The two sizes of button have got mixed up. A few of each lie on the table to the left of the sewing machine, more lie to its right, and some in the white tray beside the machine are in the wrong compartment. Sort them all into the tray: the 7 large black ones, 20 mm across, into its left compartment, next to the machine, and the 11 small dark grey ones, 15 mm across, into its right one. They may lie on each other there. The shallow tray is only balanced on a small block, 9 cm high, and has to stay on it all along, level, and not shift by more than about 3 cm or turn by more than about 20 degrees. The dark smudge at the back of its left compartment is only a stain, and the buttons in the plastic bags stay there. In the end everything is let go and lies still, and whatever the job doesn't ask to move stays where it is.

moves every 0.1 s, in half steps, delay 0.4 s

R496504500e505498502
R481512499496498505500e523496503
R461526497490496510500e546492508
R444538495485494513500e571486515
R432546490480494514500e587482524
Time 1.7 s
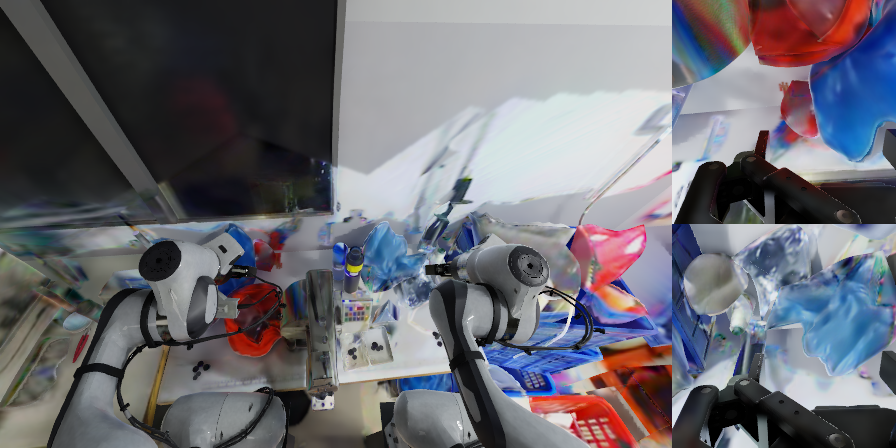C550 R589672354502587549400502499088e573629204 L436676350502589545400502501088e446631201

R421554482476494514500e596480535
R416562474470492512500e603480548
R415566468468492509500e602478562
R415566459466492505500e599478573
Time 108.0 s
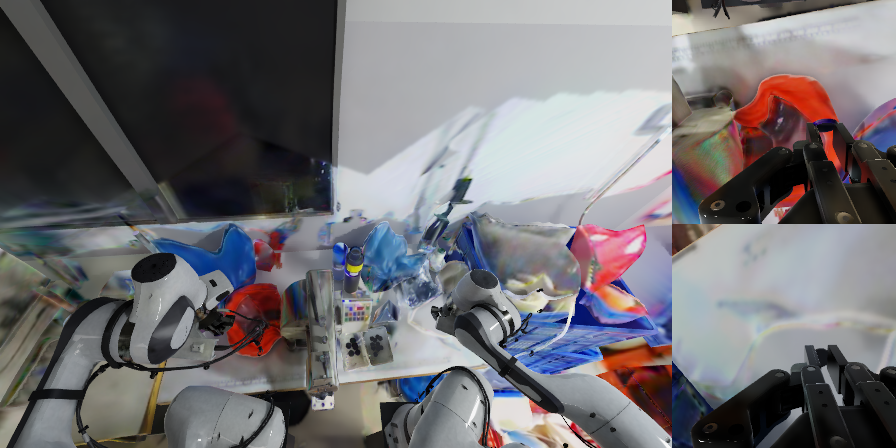C550 R610749342500600500407500537014e645662229 L435688313500600503400500504017e428644195

L631464500497498504490e498442549
L637476503498498505490e506434556
L639482502498500505490
L636496501
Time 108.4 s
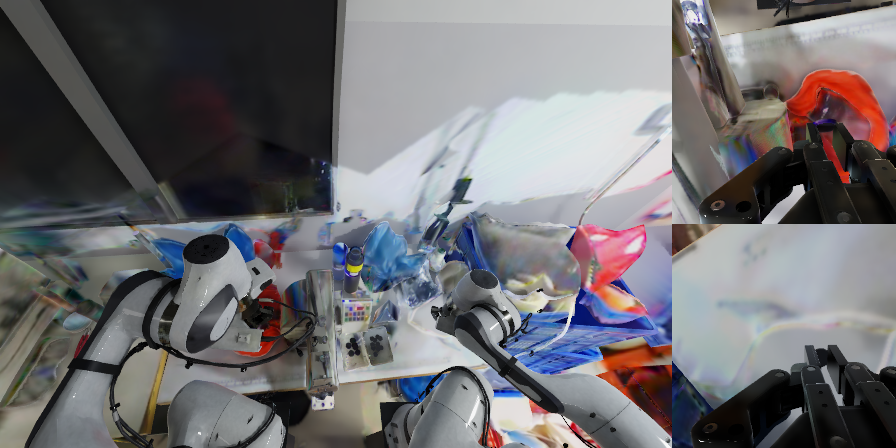C550 R610749342500600500407500537014e645662229 L461677314499600502400499504017e426635203

L635500504498498505490
L637508503499498507490
L640510499498500508490
L632532501498500508490
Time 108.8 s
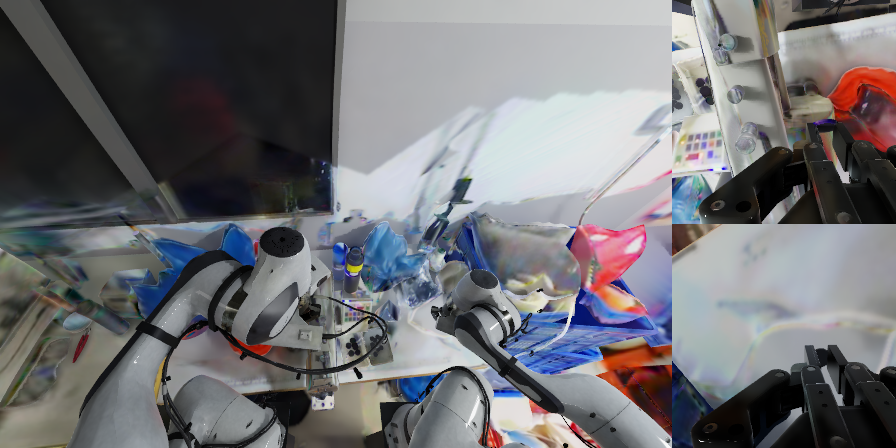C550 R610749342500600500407500537014e645662229 L489674314495600501400495504017e429623214

L621552503499500507490
L592590501499498507490
L564614500499498507490e545474567
L529632502e533482555
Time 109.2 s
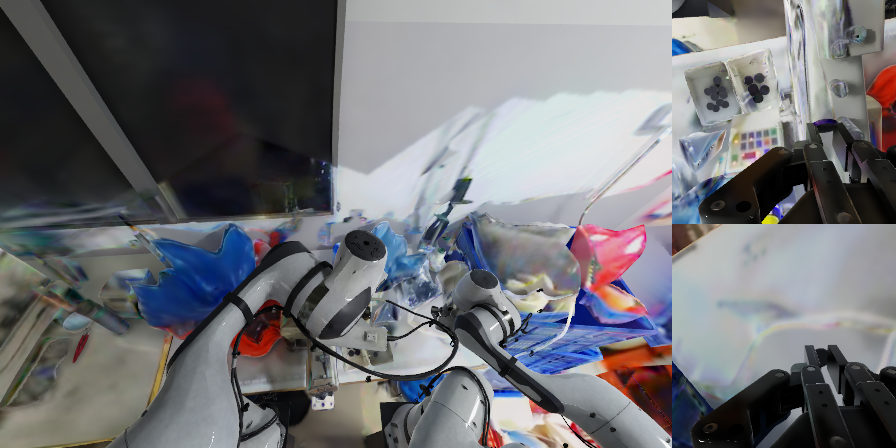C550 R610749342500600500407500537014e645662229 L517677314490599500401490504017e440612227

L510636501500500504490
L496636500
L496636500500500504490
L497626502
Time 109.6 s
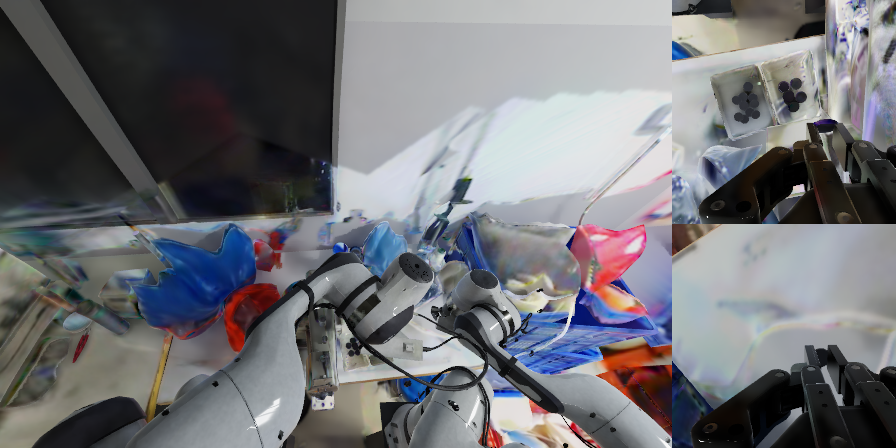C550 R610749342500600500407500537014e645662229 L531699314484599500401484503017e450606240

L497612502500500504490
L497582504
L498566501
L499538503501500502490
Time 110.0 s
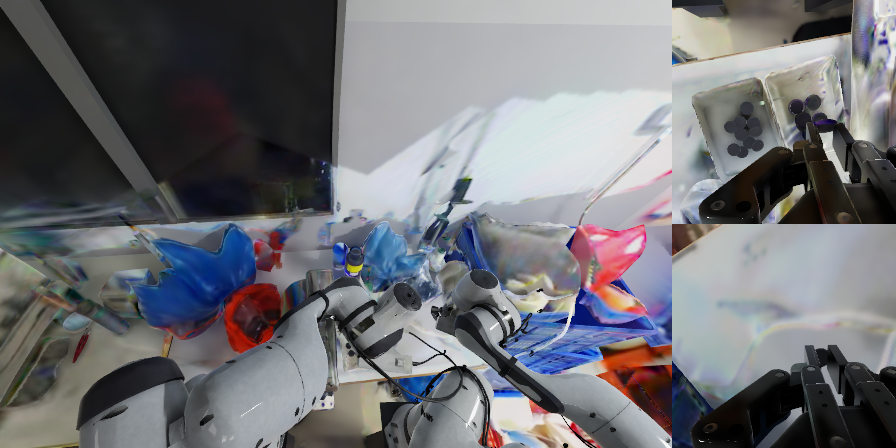C550 R610749342500600500407500537014e645662229 L530726313481598499402481504017e457604251

L497524499
L502508499500498500514
L500502500500498500510
L500502500500500500510
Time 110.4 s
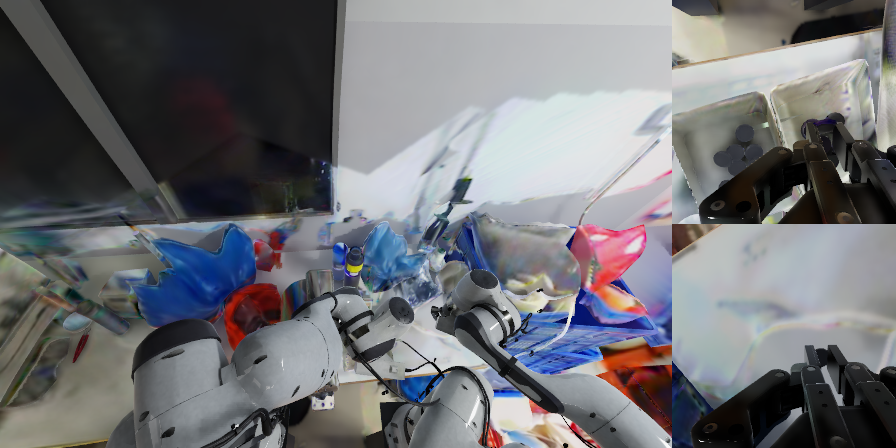C550 R610749342500600500407500537014e645662229 L529740314480598500402480504017e462603261

hold
L499490498
L499478498
L503448498
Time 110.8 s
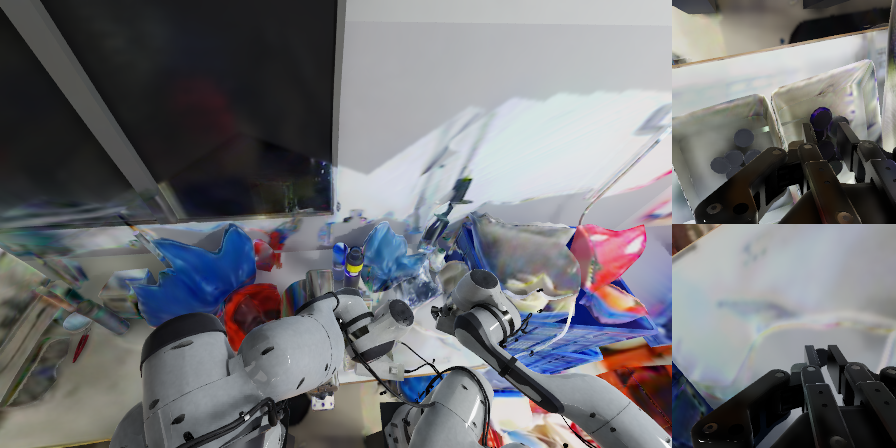C550 R610749342500600500407500537014e645662229 L529741314479598500402479503027e463603262

L508426498
L510420497
L507426496
L503462498
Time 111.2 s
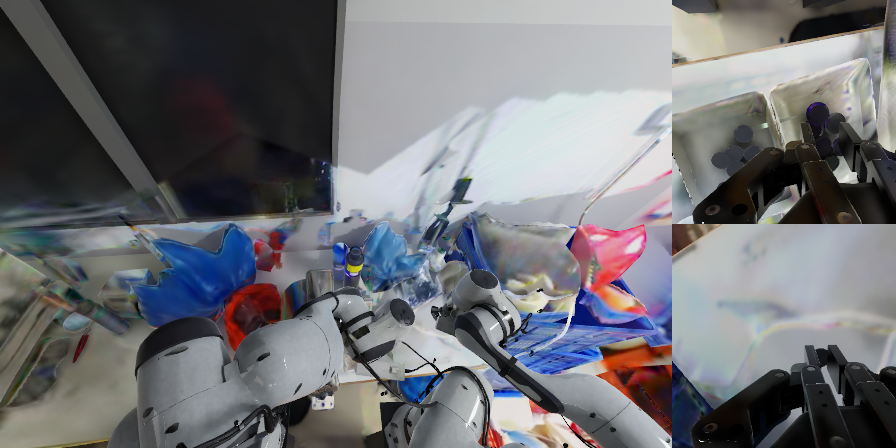C550 R610749342500600500407500537014e645662229 L530736314479598501402479503027e462603259

L501488497e491498505
L499508498
L500506500
hold
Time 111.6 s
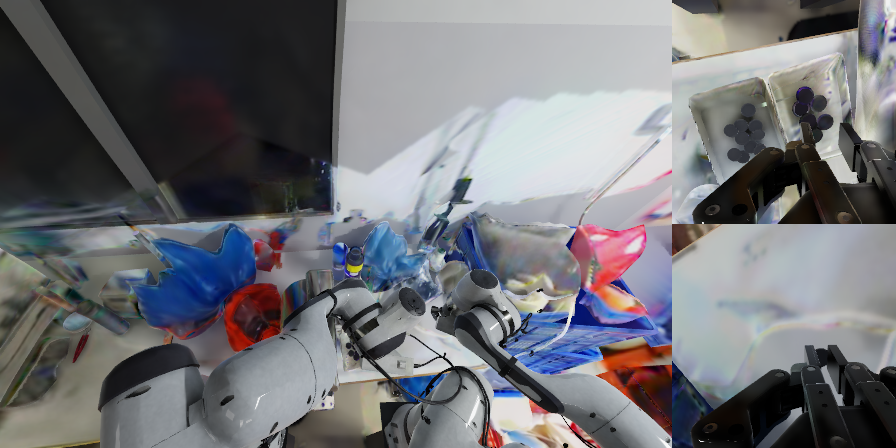C550 R610749342500600500407500537014e645662229 L531721314479598501402479503027e458603252

hold
hold
hold
R478490489497494502490 L502474499499500498513
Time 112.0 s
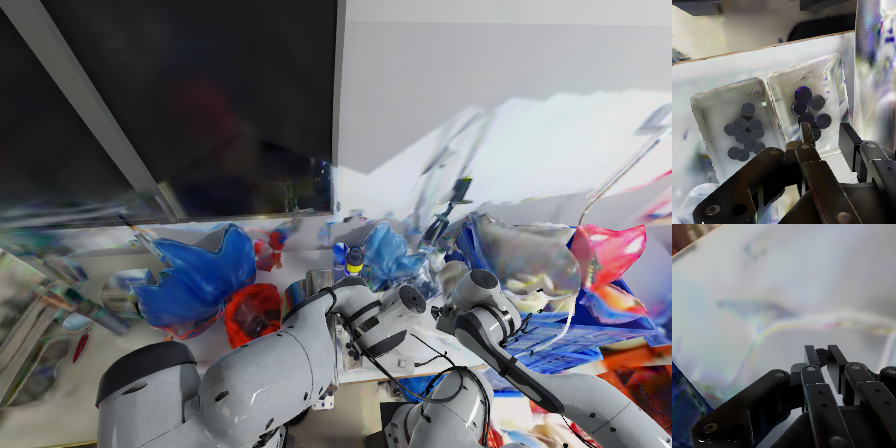C550 R610749342500600500407500537014e645662229 L531722314479598500402479504027e456603252

R457480481494488501490 L504448500501500497513
R430468470490482499490 L504408500500500496511
R417462467488478500490 L503392496500498496500
R399454460485474502490 L496376497497498495500
R393448457483472503490 L491368496499500494500
R386448456483476503490 L460376495498500492500
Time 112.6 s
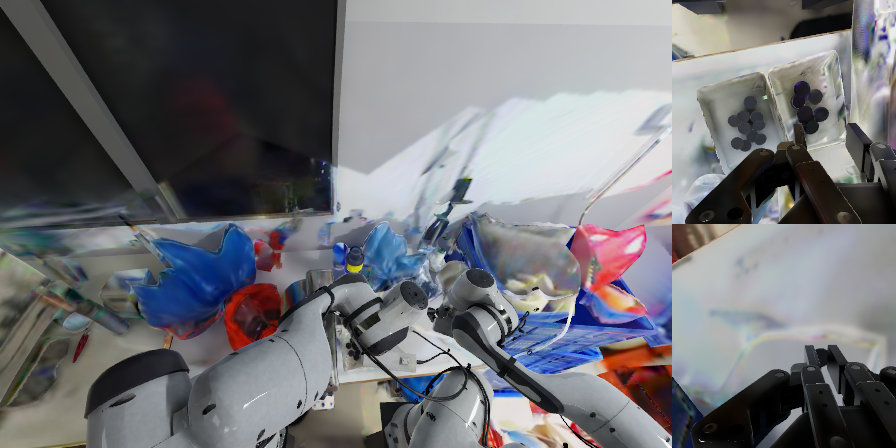C550 R602746338500600497404501529014e646661231 L532713314481598501402481503040e454604248

R384452457485480502490 L431388491499500489500
R380468467490504499490 L393428489499500489500
R377484478496526493490 L378456486500500491500e414546429
R392508492501534493490 L366490486499500494500e413556432
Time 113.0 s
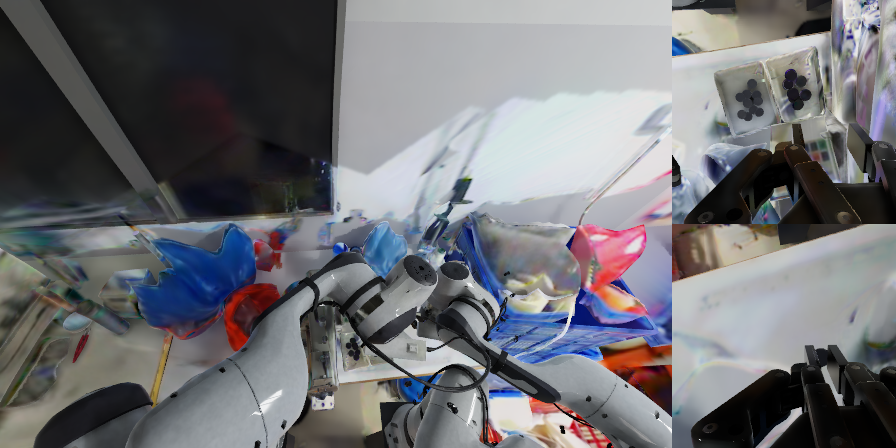C550 R580736329500599485400501510014e648657242 L530686314486599501401486502040e445607237

R412522499502538492490 L367498488500500491500
R449540503503528496490 L363502490500500491500
R469550502501516497490 L362500488501500493500
R488540502502508499490 L370496493500500496500
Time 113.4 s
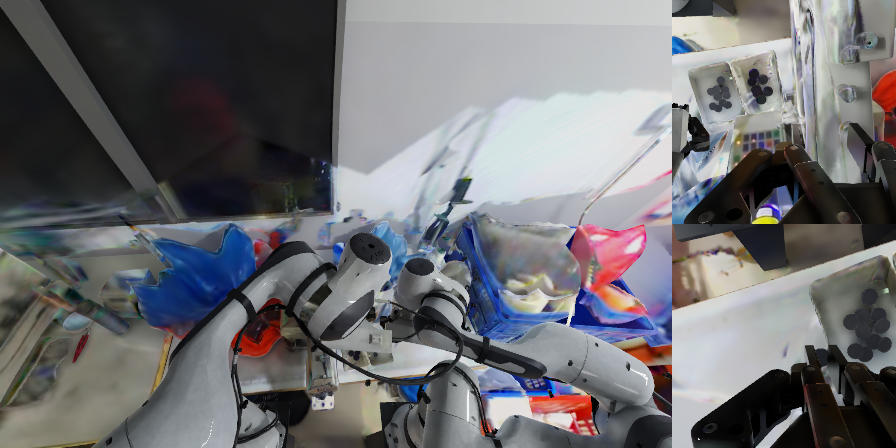C550 R555732323500598482403505522014e648649260 L506675312492600500400492501040e431616223

R495524503 L378494500500498496500
R500508504500500500514 L406492509
R502506503500500500508 L428488515498498497500
R500502504500500500509 L467492511
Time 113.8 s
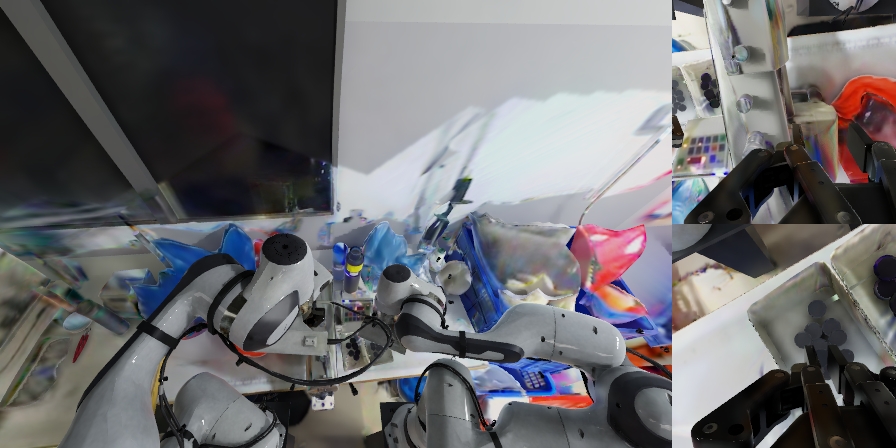C550 R548740323500598482407507536014e644641271 L478675310498600501400498500040e420629210

R499504503 L489494504
R499490503 L501500497
R499478503e508514498
R499448503e514522488
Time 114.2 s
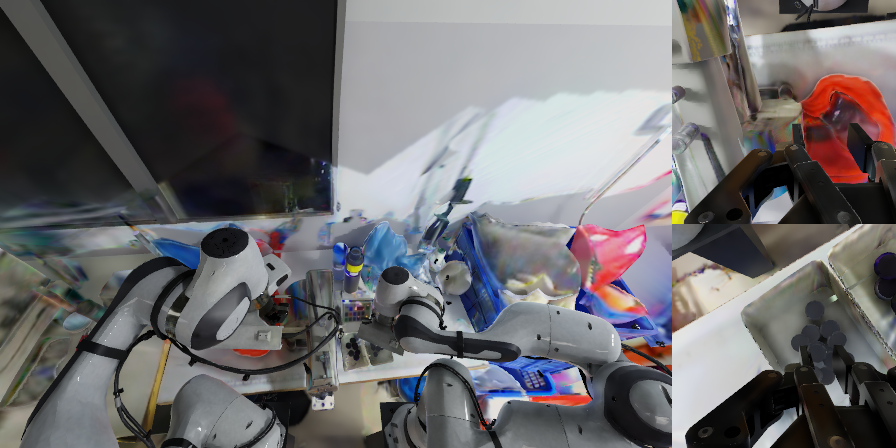C550 R548741323500598482407507536022e644640272 L463673313501600500400501498040e418635206

R502426499
R502418499
R503424496
R537472500498496501518
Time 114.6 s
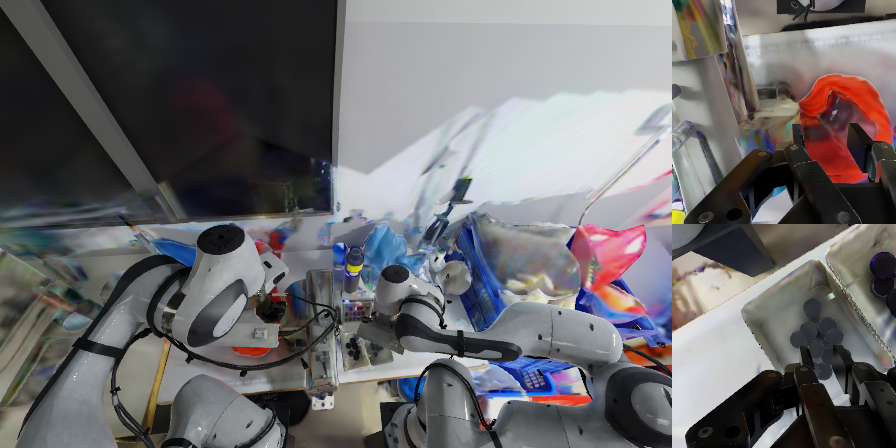C550 R548736324500598483407506536022e644641271 L463673312500600500400500498040e418635206

R574512502497492502518
R614534507496490505514
R628526511498488505500
R634504521499490507500
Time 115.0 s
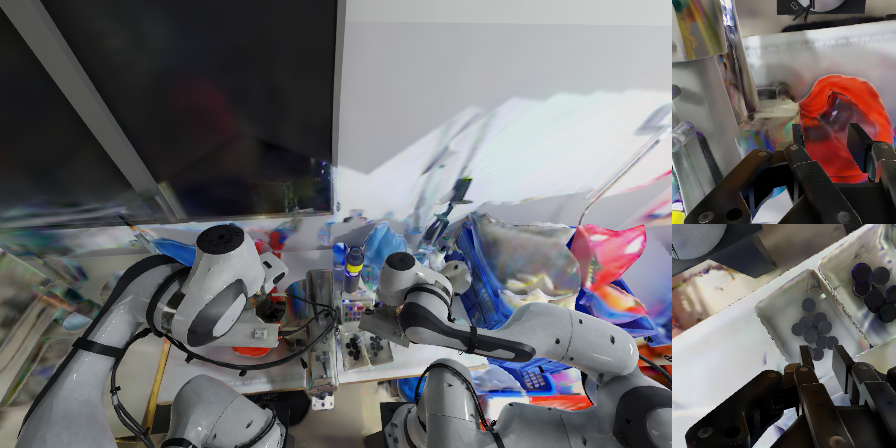C550 R550723324501598482407507535026e647647265 L463673312500600500400500498040e418635206

R629488528500490509500
R627474534502490508500
R624470533502490508500
R615470534502492508500e487498468
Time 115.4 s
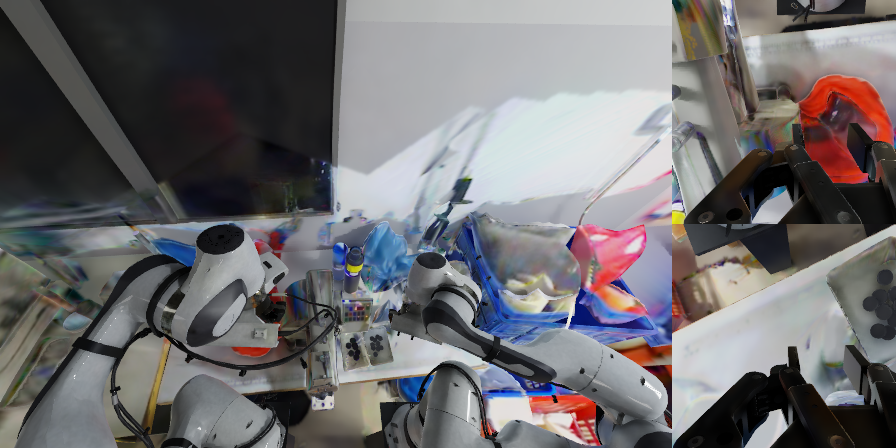C550 R575728326499598480404504528040e649656248 L463673312500600500400500498040e418635206

R612472531502492508500e488488479
R590478525502492503500
R571482520499494503500
R534494511
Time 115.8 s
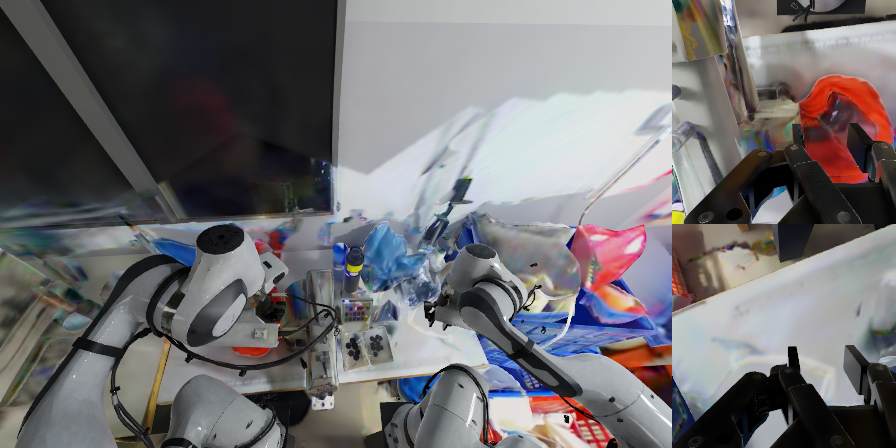C550 R601721333493598482403497522040e648662236 L463673312500600500400500498040e418635206

R511498508
R496502500
hold
hold
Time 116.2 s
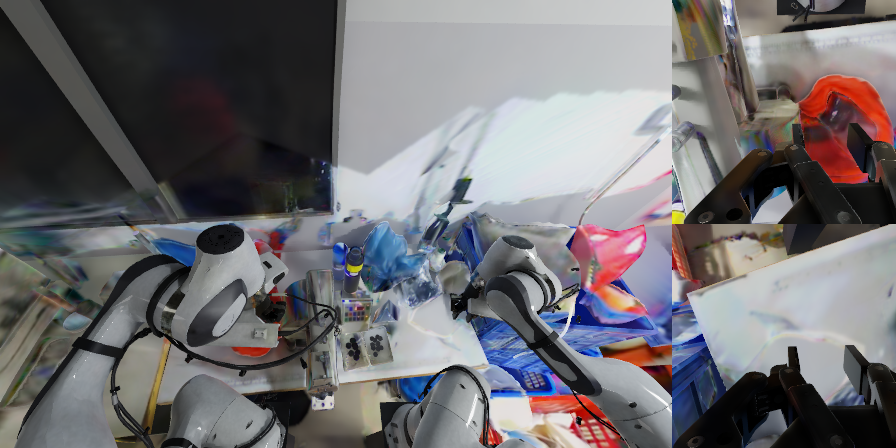C550 R616717337491598482402494518040e647661233 L463673312500600500400500498040e418635206

hold
hold
hold
hold
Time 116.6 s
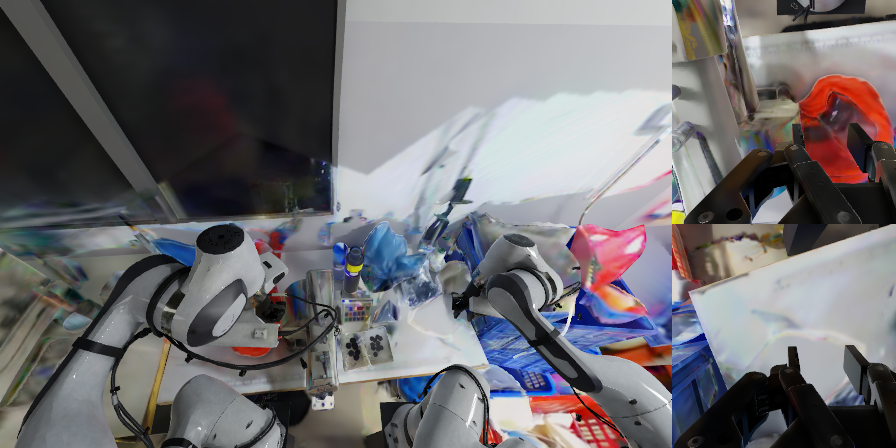C550 R615718337491598482402495518040e647661234 L463673312500600500400500498040e418635206

hold
hold
hold
hold
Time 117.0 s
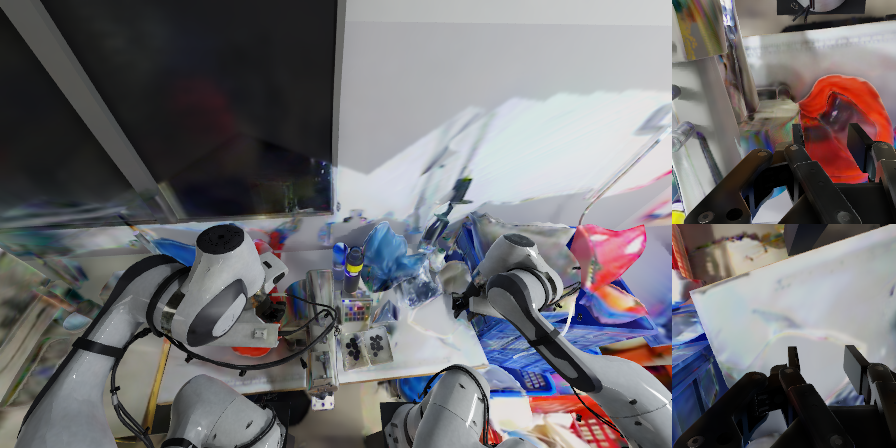C550 R615718337492598482402495518040e647661234 L463673312500600500400500498040e418635206

hold
hold
hold
